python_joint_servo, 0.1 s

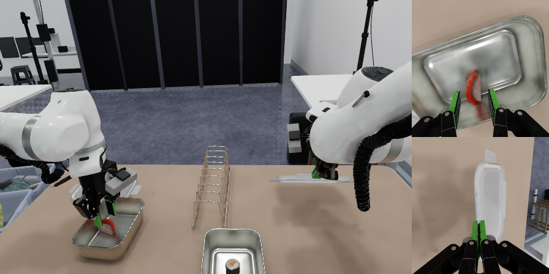R joints 22 -8 -11 -145 3 164 -80, 550 -313 117, 43 11 -90, 90 -5 42, 3. L joints -17 -4 0 -138 -4 135 102, 457 265 54, -1 0 -100, -91 42 1, 46. Camera -138 -65 557, 90 7 -42, 5 -100 -5
right.servo_j([0.376, -0.131, -0.191, -2.527, 0.048, 2.858, -1.390])
right.gripper.move(0.003)
left.servo_j([-0.293, -0.068, -0.005, -2.417, -0.067, 2.351, 1.780])
left.gripper.move(0.046)

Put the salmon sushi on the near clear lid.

right.servo_j([0.386, -0.123, -0.192, -2.587, 0.062, 2.928, -1.396])
right.gripper.move(0.000)
left.servo_j([-0.293, -0.051, -0.005, -2.425, -0.070, 2.378, 1.785])
